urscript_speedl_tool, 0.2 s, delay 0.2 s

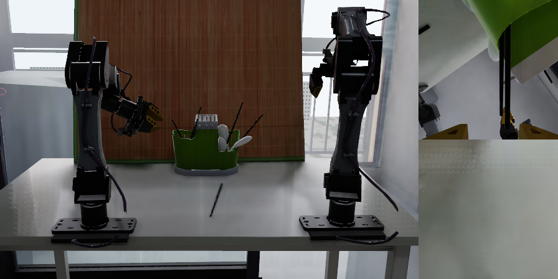R 371 187 1228, -3 90 44, 100 2 2, 93. L -165 286 1288, 88 43 18, 11 -57 82, 27. Camera 483, 0 26 97, 100 0 0

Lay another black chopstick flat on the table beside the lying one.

speedl(in_tool([0.000, 0.000, 0.000, 0.00, 0.00, 0.00]), a=5) # right
rq_move(0) # right
speedl(in_tool([-0.003, 0.000, -0.002, 0.01, 0.01, -0.02]), a=5) # left
rq_move(178) # left
